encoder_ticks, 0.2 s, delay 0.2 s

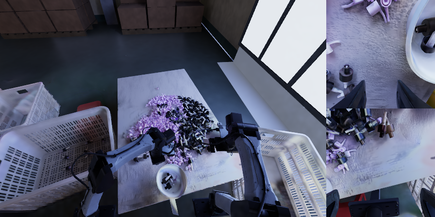R joints -13 74 78 -85 -1 -8, 218 -356 212, 16 -1 -99, -9 -100 0, 98. L joints -56 123 112 -82 0 18, 224 -20 107, -4 6 -100, -96 -27 2, 39. Camera -53 -54 856, 67 -3 -75, -6 -100 -2
1898,2885,2936,1076,2032,1956,98,1413,3449,3317,1109,2048,2256,39

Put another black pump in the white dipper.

1898,2885,2936,1076,2032,1956,98,1561,3366,3113,1264,2045,2567,43
